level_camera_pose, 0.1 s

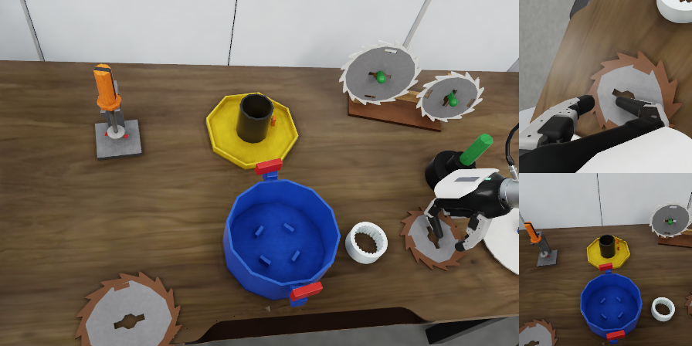R 448 691 320, 4 88 -48, -56 41 72, 27, tips -5 118 183, -5 164 178, -14 122 115, -33 124 111, -52 127 109. L -115 719 58, 17 0 99, -1 100 1, 27, tips 9 119 180, 8 165 176, 17 124 114, 36 124 110, 55 128 108. Camera 724, 12 84 53, 99 -14 0
R612673330504588452444541572027t500500500i500500500m500500500r500500500l500500500 L471680265517500599499600501027t500500500i500500500m500500500r500500500l500500500

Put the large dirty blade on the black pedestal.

R612673330504588453445541572033 L473680270514500599501600500033i500499500
